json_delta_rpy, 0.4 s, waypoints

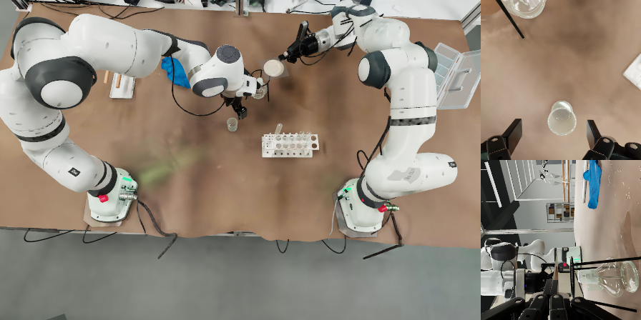R 565 -175 153, -48 88 0, 0 0 -100, 3. L 309 23 121, 3 -4 -100, -75 -66 1, 75. Camera -227 -6 1080, 32 0 -95, 4 -100 2

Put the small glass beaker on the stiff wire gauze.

{"right": {"position": {"x": -2.7, "y": 3.2, "z": 0.1}, "rotation": {"roll": 0.2, "pitch": 0.0, "yaw": -0.3}, "grip": 0.00}, "left": {"position": {"x": -12.6, "y": 7.5, "z": -8.7}, "rotation": {"roll": 0.1, "pitch": 0.0, "yaw": 0.0}, "grip": 0.85}}
